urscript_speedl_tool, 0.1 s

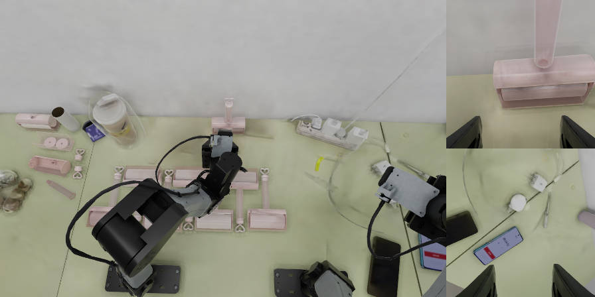R 386 497 99, 31 88 35, 44 -46 77, 43. L -10 737 340, 0 38 93, 100 5 -3, 60. Camera 811, 0 92 39, 100 0 0

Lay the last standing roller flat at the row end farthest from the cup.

speedl(in_tool([0.000, 0.000, 0.000, 0.00, 0.00, 0.00]), a=5) # right
rq_move(141) # right
speedl(in_tool([0.003, 0.033, -0.001, 0.00, 0.16, -0.03]), a=5) # left
rq_move(99) # left
